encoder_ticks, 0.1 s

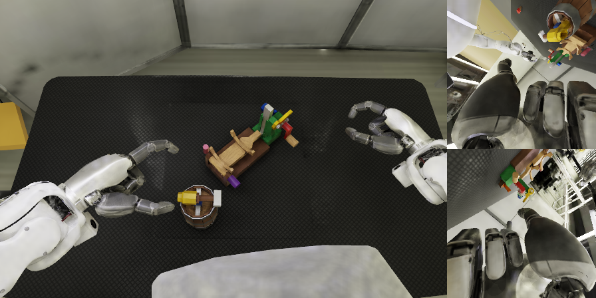R joints 71 -64 -3 80 -53 -13 16, 546 -247 146, 29 82 -49, -95 32 -2, 29, tips -41 -78 199, -37 -112 198, -18 -77 99, 1 -78 93, 19 -85 82. L joints 45 -90 25 124 -64 -7 12, 359 156 253, 0 -85 -52, 100 0 0, 92, tips -62 49 199, -64 155 198, -21 74 101, -1 77 95, 18 83 84. Camera 176 52 786, 42 0 -91, 1 -100 0
2856,1319,2011,2959,1445,1902,2225,29,-41,-78,199,-37,-112,198,-18,-77,99,1,-78,93,19,-85,82,2562,1026,2336,3456,1325,1964,2179,92,-62,49,199,-64,155,198,-21,74,101,-1,77,95,18,83,84

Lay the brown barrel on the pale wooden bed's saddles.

2856,1319,2011,2959,1445,1902,2225,32,-41,-78,199,-37,-112,198,-18,-77,99,1,-78,93,19,-85,82,2552,1044,2323,3430,1309,1954,2196,95,-62,49,199,-64,155,198,-21,74,101,-1,77,95,18,83,84
